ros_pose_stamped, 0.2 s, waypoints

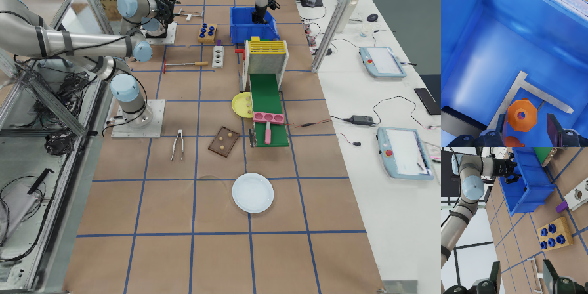R 227 21 365, 52 73 -44, -25 -36 -90, 48. L 687 316 54, 0 -1 -100, 50 -87 1, 47. Camera 427 -1124 998, 0 50 -87, 100 -1 -1
right_pose: {position: {x: 0.2271, y: 0.0214, z: 0.3653}, orientation: {x: -0.808, y: 0.256, z: -0.161, w: 0.505}}
right_gripper: {position: 0.0478}
left_pose: {position: {x: 0.6870, y: 0.3162, z: 0.0539}, orientation: {x: 0.966, y: 0.260, z: -0.002, w: 0.004}}
left_gripper: {position: 0.0471}

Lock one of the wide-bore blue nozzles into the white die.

right_pose: {position: {x: 0.2268, y: 0.0216, z: 0.3661}, orientation: {x: -0.810, y: 0.257, z: -0.161, w: 0.503}}
right_gripper: {position: 0.0476}
left_pose: {position: {x: 0.6871, y: 0.3157, z: 0.0573}, orientation: {x: 0.966, y: 0.260, z: -0.001, w: 0.003}}
left_gripper: {position: 0.0476}
